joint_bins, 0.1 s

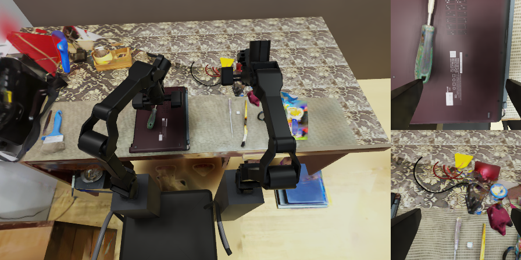R joints 0 71 73 -44 -1 -1, 354 -229 261, 74 2 -68, 2 -100 -1, 86. L joints -25 95 84 -71 -1 -24, 297 91 142, 14 -5 -99, -3 -100 4, 83. Camera -191 -30 845, 48 -2 -88, -5 -100 -1

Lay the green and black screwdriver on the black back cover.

128 128 128 128 128 128 255 127 128 129 128 128 126 255
